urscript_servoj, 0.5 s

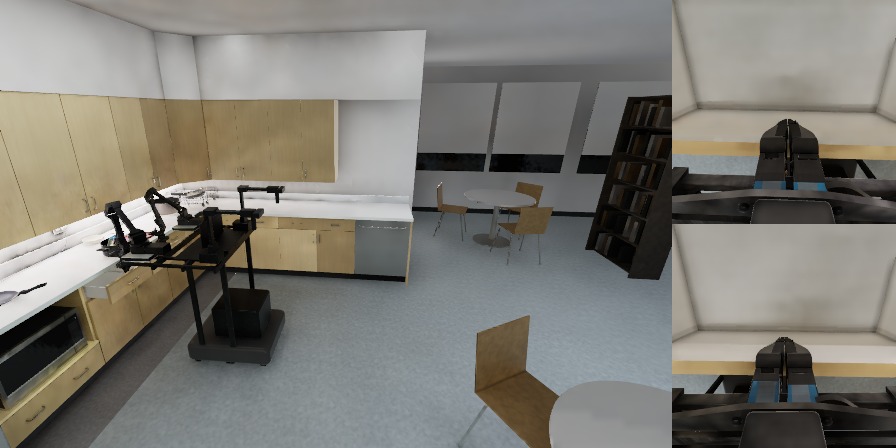R joints 13 48 53 2 -23 9, 230 -248 -56, 18 1 -98, 0 -100 -1, 0. L joints -25 47 48 -16 -17 -8, 241 198 -56, 18 -1 -98, 1 -100 1, 0. Camera -1610 2239 1136, 10 -94 -33, -99 -11 0
servoj([0.2191, 0.8402, 0.9200, 0.0345, -0.4024, 0.1580]) # right
rq_move(255) # right
servoj([-0.4387, 0.8134, 0.8414, -0.2823, -0.3046, -0.1366]) # left
rq_move(255) # left

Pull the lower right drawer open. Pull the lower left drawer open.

servoj([0.2431, 0.8591, 0.9707, 0.0389, -0.4236, 0.1766]) # right
servoj([-0.4716, 0.8265, 0.8922, -0.2825, -0.3194, -0.1619]) # left
